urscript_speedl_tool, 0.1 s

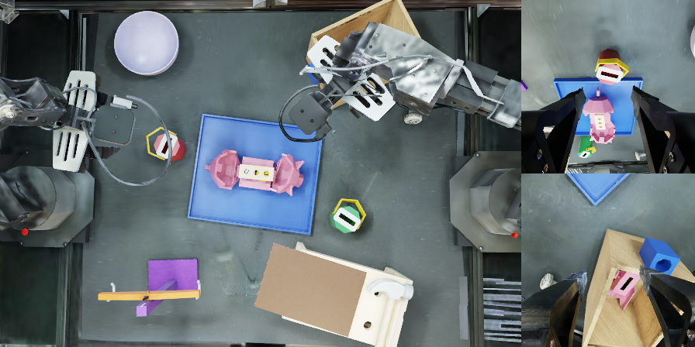R 122 695 190, -1 100 0, -69 0 73, 51. L -271 671 115, 26 96 -4, 15 0 99, 46. Camera 853, -3 100 7, 100 3 0

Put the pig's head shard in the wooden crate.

speedl(in_tool([0.138, -0.025, 0.009, 0.00, 0.00, -0.34]), a=5) # right
rq_move(43) # right
speedl(in_tool([0.000, 0.000, 0.000, 0.00, 0.00, 0.00]), a=5) # left
rq_move(63) # left
